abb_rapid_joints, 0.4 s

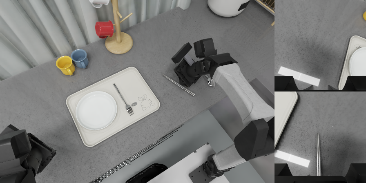R joints -18 97 85 -52 -16 -33, 368 -395 61, 49 13 -86, 31 -95 3, 38. L joints -16 92 97 -62 -12 -35, 358 209 136, 56 5 -83, 33 -93 16, 30. Camera 153 -3 758, 36 -23 -90, -52 -86 1
T_ROB_R: MoveAbsJ [-17.6,96.8,85.2,-52.0,-15.9,-32.8], vmax, fine, tool0;
T_ROB_R: g_MoveTo 38.0;
T_ROB_L: MoveAbsJ [-16.3,91.9,96.8,-62.4,-11.9,-35.1], vmax, fine, tool0;
T_ROB_L: g_MoveTo 30.4;

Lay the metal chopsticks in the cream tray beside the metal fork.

T_ROB_R: MoveAbsJ [-18.5,98.9,79.2,-46.9,-17.1,-35.8], vmax, fine, tool0;
T_ROB_R: g_MoveTo 37.5;
T_ROB_L: g_MoveTo 30.3;
